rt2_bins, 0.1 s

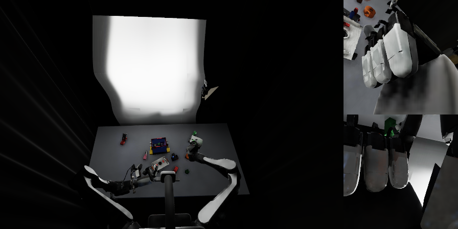R 521 -201 41, 29 41 -86, -81 59 1, 26, tips 31 100 74, 33 48 80, 25 75 10, 40 75 -2, 55 74 -17. L 340 112 133, 73 -23 -65, -20 -97 12, 90, tips 27 -133 72, 31 -16 78, 16 -73 11, 30 -72 -4, 44 -72 -18. Camera -43 -9 1192, 62 -3 -79, -2 -100 3

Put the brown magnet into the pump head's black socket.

0 129 129 126 128 128 128 193 128 128 128 128 128 128 128 128 128 128 128 128 128 128 128 128 128 128 128 128 128 1 128 128 128 128 128 128 128 128 128 128 128 128 128 128 128
